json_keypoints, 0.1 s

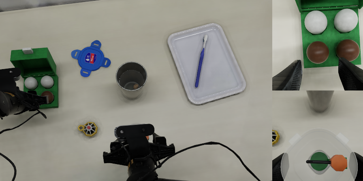R 206 0 155, 57 0 -82, -2 -100 -2, 79. L 373 303 77, 34 -2 -94, -5 -100 0, 48. Camera 90 17 914, 31 -4 -95, -13 -99 0
{"right": {"points": [136.8, -0.3, 253.1, 206.9, 49.6, 155.8, 204.7, -49.7, 154.0]}, "left": {"points": [332.2, 305.2, 189.8, 371.4, 268.9, 77.1, 374.8, 336.9, 76.9]}}

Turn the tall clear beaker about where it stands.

{"right": {"points": [136.8, -0.4, 253.1, 206.9, 48.1, 155.8, 204.7, -48.5, 154.1]}, "left": {"points": [332.1, 305.2, 189.8, 371.4, 269.5, 77.0, 374.7, 336.5, 76.9]}}
